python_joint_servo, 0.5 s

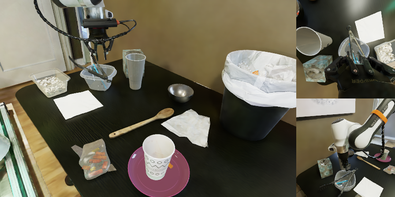R joints 11 27 20 -116 -21 135 -22, 504 283 165, -2 -12 -99, -93 38 -3, 34. Camera 119 -489 498, 56 61 -56, 76 -65 5
arm.servo_j([0.199, 0.473, 0.352, -2.025, -0.368, 2.360, -0.391])
arm.gripper.move(0.034)

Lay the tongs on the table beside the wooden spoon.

arm.servo_j([0.233, 0.573, 0.359, -1.921, -0.402, 2.331, -0.451])
